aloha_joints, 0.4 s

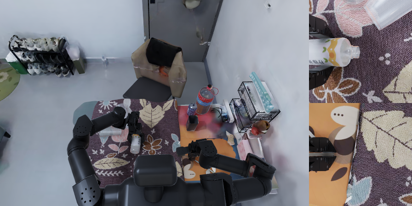R joints -24 -73 56 -143 23 59 76, 284 -260 12, -1 0 -100, 99 16 -1, 8. L joints -88 31 -109 -78 174 49 71, 398 106 25, -26 4 -97, -14 -99 0, 63. Camera -90 5 1245, 55 -2 -83, -3 -100 1
[-1.538, 0.537, -1.900, -1.362, 3.028, 0.858, 1.243, 0.59, -0.414, -1.270, 0.984, -2.501, 0.394, 1.032, 1.327, 0.07]

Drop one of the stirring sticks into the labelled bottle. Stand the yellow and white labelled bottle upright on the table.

[-1.654, 0.614, -1.853, -1.607, 2.998, 0.759, 1.281, 0.55, -0.445, -1.351, 0.804, -2.579, 0.162, 1.029, 1.334, 0.00]
